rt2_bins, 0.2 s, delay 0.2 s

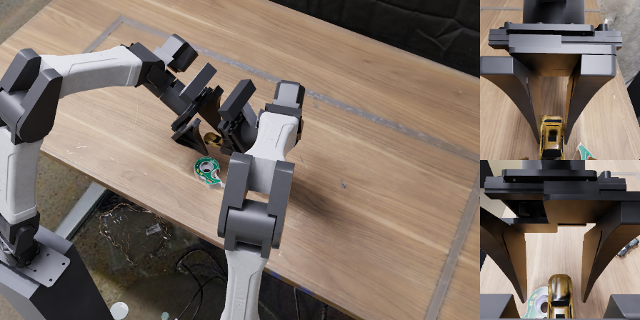R 386 -20 97, 0 85 -53, 100 -1 -1, 25. L 380 19 101, -1 -85 -53, -100 0 2, 63. Camera -227 -387 1080, 50 27 -82, 48 -88 0

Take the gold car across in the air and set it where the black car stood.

0 129 111 130 126 130 124 255 128 140 135 129 127 126 2
